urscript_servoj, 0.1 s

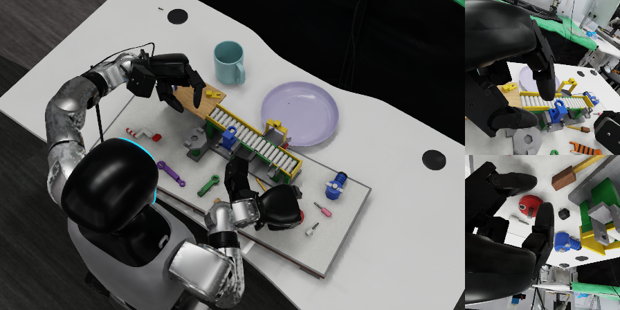R joints -14 -5 35 0 -58 80 -7, 304 -123 68, 29 12 -95, 86 -47 20, 23, tips -9 69 131, -7 101 128, -48 45 62. L joints -60 57 -74 44 -40 -46 -21, 331 130 224, -24 -57 -79, -65 69 -31, 25, tips 5 -73 130, 6 -102 130, -40 -46 63. Camera -286 -384 1383, 42 27 -86, 55 -84 0
servoj([-0.2465, -0.0945, 0.6170, 0.0029, -1.0202, 1.3877, -0.1141]) # right
rq_move(198) # right
set_thumb([-0.009, 0.069, 0.131]) # right
set_index([-0.007, 0.101, 0.128]) # right
set_middle([-0.048, 0.045, 0.062]) # right
servoj([-1.0461, 0.9983, -1.2993, 0.7725, -0.6911, -0.8089, -0.3579]) # left
rq_move(192) # left
set_thumb([0.005, -0.073, 0.130]) # left
set_index([0.006, -0.102, 0.130]) # left
set_middle([-0.040, -0.046, 0.063]) # left

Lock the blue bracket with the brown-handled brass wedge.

servoj([-0.2473, -0.0912, 0.6167, 0.0076, -1.0192, 1.3836, -0.1204]) # right
rq_move(184) # right
set_thumb([-0.009, 0.069, 0.130]) # right
rq_move(199) # left
